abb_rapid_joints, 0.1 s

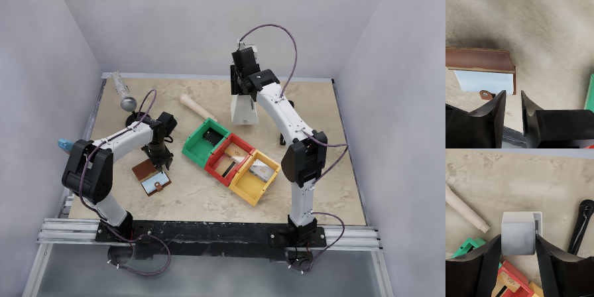R joints 25 114 117 -46 17 13, 491 -107 232, 75 4 -66, 8 -100 3, 48. L joints -24 97 64 -59 -9 -62, 239 196 45, 2 15 -99, 61 -79 -11, 19. Camera -164 -41 950, 48 1 -88, 2 -100 1
T_ROB_R: MoveAbsJ [25.1,114.3,116.6,-46.1,17.4,13.4], vmax, fine, tool0;
T_ROB_R: g_MoveTo 47.5;
T_ROB_L: MoveAbsJ [-23.8,97.0,63.7,-59.5,-8.9,-61.6], vmax, fine, tool0;
T_ROB_L: g_MoveTo 19.3;

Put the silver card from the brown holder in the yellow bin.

T_ROB_R: MoveAbsJ [26.1,112.0,106.0,-31.9,16.1,11.5], vmax, fine, tool0;
T_ROB_R: g_MoveTo 19.6;
T_ROB_L: MoveAbsJ [-23.5,96.6,62.2,-60.0,-9.3,-60.8], vmax, fine, tool0;
T_ROB_L: g_MoveTo 18.7;
